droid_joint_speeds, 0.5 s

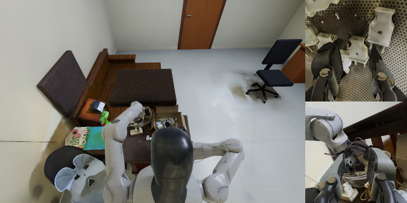R joints 12 -43 -37 -126 17 19 -66, 431 -31 207, 73 55 41, 69 -64 -36, 31. L joints -41 -81 65 -65 -23 -35 -44, 568 205 44, 19 8 -98, -91 -35 -21, 34. Camera -107 54 1078, 66 1 -75, -1 -100 -2

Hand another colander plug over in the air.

[0.00, 0.00, 0.00, 0.00, 0.00, 0.00, 0.00, 0.74, 0.08, 0.17, -0.07, 0.01, 0.14, -0.08, 0.22, 0.73]
